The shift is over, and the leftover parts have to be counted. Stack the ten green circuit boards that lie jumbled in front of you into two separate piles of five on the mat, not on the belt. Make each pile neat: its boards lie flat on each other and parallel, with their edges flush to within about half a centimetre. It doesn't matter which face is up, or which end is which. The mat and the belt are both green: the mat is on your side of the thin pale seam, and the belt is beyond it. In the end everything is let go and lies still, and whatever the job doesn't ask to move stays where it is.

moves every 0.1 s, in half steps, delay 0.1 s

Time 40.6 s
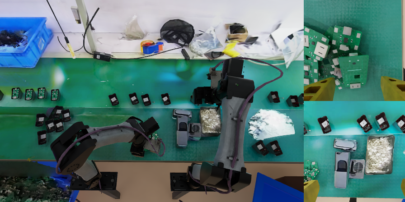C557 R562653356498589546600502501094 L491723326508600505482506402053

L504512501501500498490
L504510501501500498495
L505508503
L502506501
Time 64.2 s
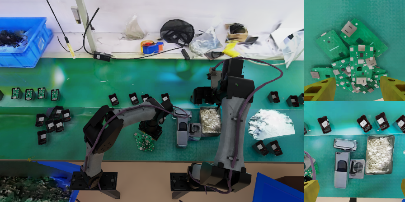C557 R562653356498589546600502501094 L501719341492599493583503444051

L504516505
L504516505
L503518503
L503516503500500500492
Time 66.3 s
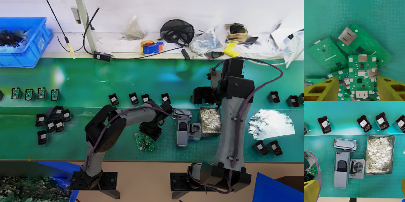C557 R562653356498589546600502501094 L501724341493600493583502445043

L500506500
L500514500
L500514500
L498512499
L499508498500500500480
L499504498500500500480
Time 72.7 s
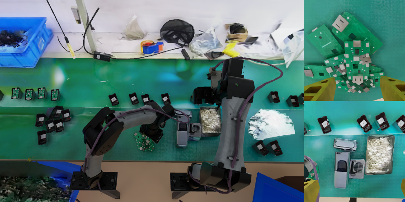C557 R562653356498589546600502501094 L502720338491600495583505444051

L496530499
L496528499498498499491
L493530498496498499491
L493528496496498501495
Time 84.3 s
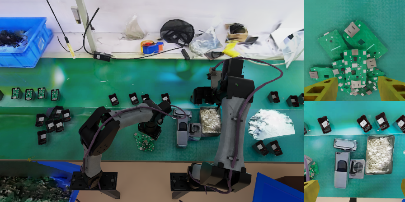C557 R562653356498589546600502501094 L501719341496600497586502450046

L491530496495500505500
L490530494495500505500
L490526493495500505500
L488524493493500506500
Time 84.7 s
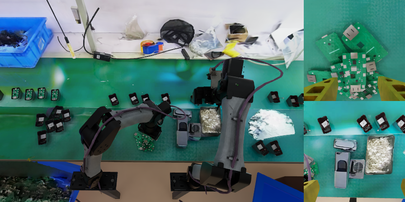C557 R562653356498589546600502501094 L501720341497600497586501450046

L488522493493500506500
L490522494493500506500
L490522494493500506500
L490522494495500505500
L490520494495500505500
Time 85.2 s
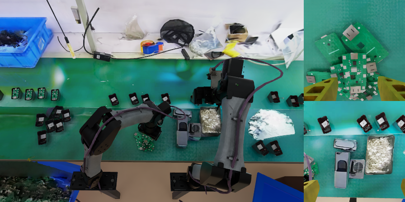C557 R562653356498589546600502501094 L501721341497600497586501450046

L490520494495500505500
L488518493495500505500
L488518493495500505500
L488518493495500505500
L488518493495500505500
L490518494495500505500
L490516494495500505500
L493512498
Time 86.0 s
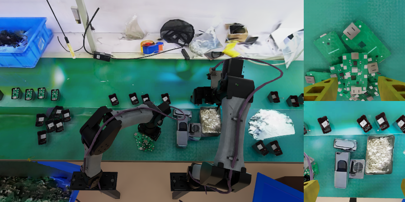C557 R562653356498589546600502501094 L500722341496600496586502450046

L495510497
L495508497
L495508497
L495508497
L495508497
L495508497
L495508497
L496504499
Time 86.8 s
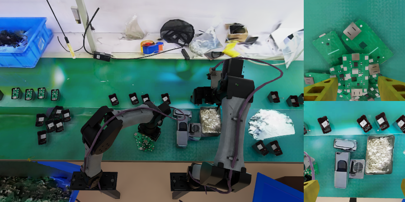C557 R562653356498589546600502501094 L500723341495600495586502450046

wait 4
L498506499
L498510499
L498514499
L500516500
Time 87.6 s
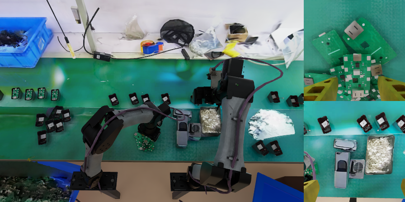C557 R562653356498589546600502501094 L499724340494600495587503450046

L502512501
L502510501
L503506503
L503504503
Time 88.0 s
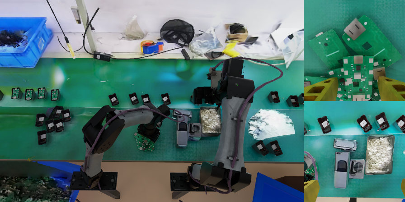C557 R562653356498589546600502501094 L499726340493600494587503450046

L503504503501500498478
L503504503501500498478
L504504501501500498488
L504502501501502498495
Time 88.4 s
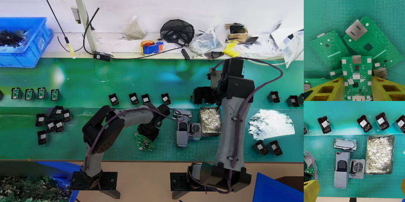C557 R562653356498589546600502501094 L499726340494600494587503450030

L504502501501502498495
L504502501501502498495
L504502501501502498505
L504502501
L504502499
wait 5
L501498498
L501494498
L501488498
L501482498
L504476499
L504472501
L504468501
L504464501
L504464501
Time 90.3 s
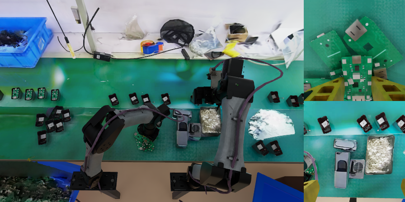C557 R562653356498589546600502501094 L499726340493600494586503450029

L507466502
L509466504
L510466506
L510468506
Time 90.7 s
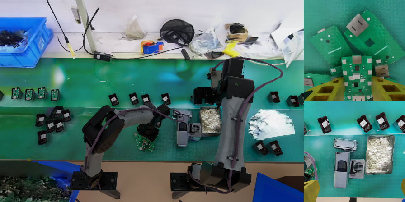C557 R562653356498589546600502501094 L498725340492599493586503450029

L510468507505500495500
L512468507505500495500
L512468507505500495500
L512468507505500495500
L512468507505500495500
L510468507505500495500
L510470506
L505480503
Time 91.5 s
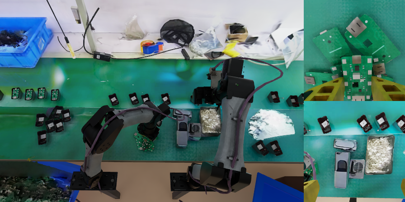C557 R562653356498589546600502501094 L499723341494600495586503450029

L502490499
L502492499
L502492499
L502492499
L502492499
L502492501
L502492501
L502492501
L502492501
L504492501
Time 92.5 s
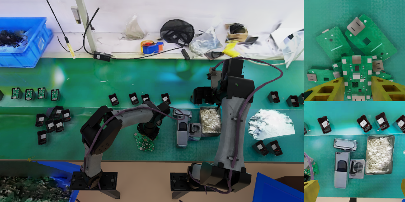C557 R562653356498589546600502501094 L499722340494600494586503450029

L502494501
L502494501
L502496501
L502496501
L495488504
L487482504
L462468507503494497500
L437462514505488496500
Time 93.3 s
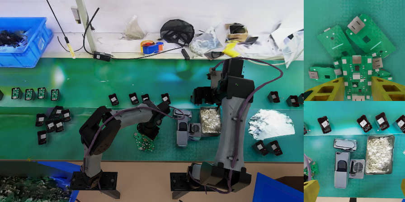C557 R562653356498589546600502501094 L498719341495600496587502450029

L399468518508482498500
L376480517511480501500
L366492517513480502500
L367498523517482501500
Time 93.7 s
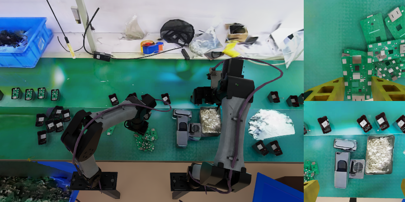C557 R562653356498589546600502501094 L481713343499600499592501462029

L379502528518484497500
L388504530517486493500
L408516528515494494500
L424528526513500496500
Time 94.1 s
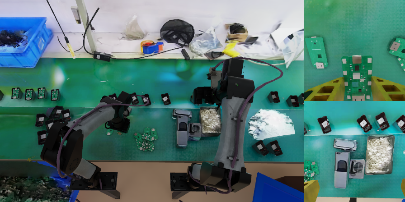C557 R562653356498589546600502501094 L463712346501600506596501473029

L451546516506506498500
L467554509498508501500
L488542508498508501500
L496532507498506501500
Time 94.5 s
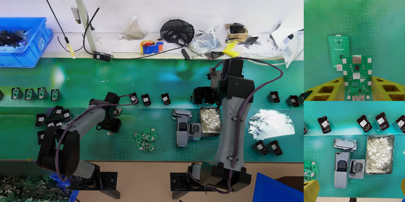C557 R562653356498589546600502501094 L454716348501600508597501474029

L501524504
L501520502
L499520498
L499520496
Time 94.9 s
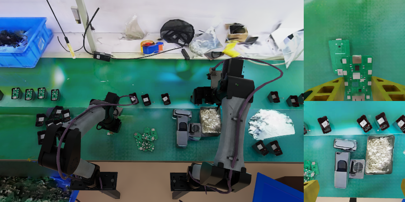C557 R562653356498589546600502501094 L454717349501600509596502472029

L499520496
L499520496
L499520496
L499518498
L498510501
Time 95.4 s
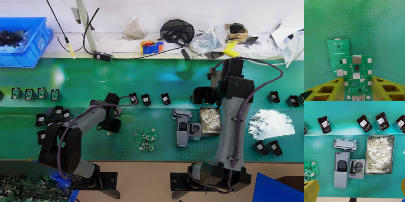C557 R562653356498589546600502501094 L454719348501600507596502472029

L499504502
hold
hold
hold
